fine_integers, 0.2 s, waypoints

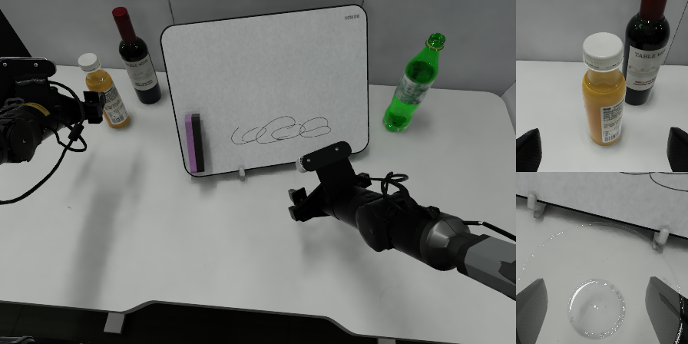R 330 -101 108, 57 38 -73, 54 -84 -1, 68. L 429 344 180, 83 8 -55, 9 -100 0, 85. Camera 7 -38 685, 51 6 -86, 11 -99 0
33012,-10079,10785,-26225,-7719,-10394,6775,42943,34437,18049,-27198,-1237,-14729,8486

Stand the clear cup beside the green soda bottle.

37228,-16762,12032,-27474,-5290,-10854,6528,42943,34437,18049,-27207,-1251,-14737,8522
